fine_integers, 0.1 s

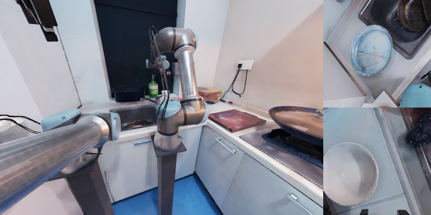R 736 -391 406, 24 -8 -97, -92 29 -26, 34. L -17 168 695, 51 23 -83, -58 -61 -54, 88. Camera -425 -63 607, 89 -25 -38, -26 -97 1
73573,-39124,40563,-17567,23994,-3172,3377,-1652,16843,69540,-24242,10531,-5491,8758

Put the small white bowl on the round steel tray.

73604,-39324,40366,-17539,24060,-3166,3443,-1960,16929,69559,-24199,10497,-5526,8760
